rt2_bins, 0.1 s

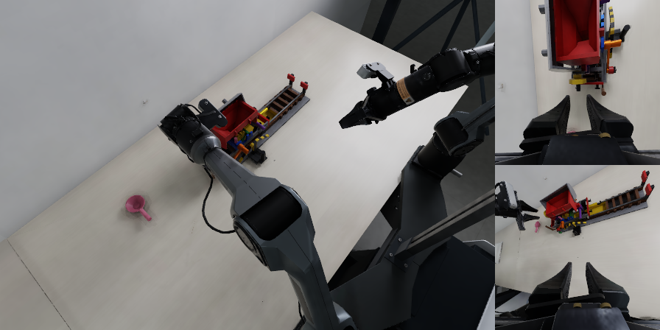R 222 -99 234, 53 33 -78, -11 -89 -45, 25. L 491 158 152, 27 -29 -92, -95 4 -30, 30. Camera 103 413 797, 34 -40 -85, -76 -65 0

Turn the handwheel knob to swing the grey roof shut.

0 128 128 128 128 128 128 189 130 126 123 128 128 128 179
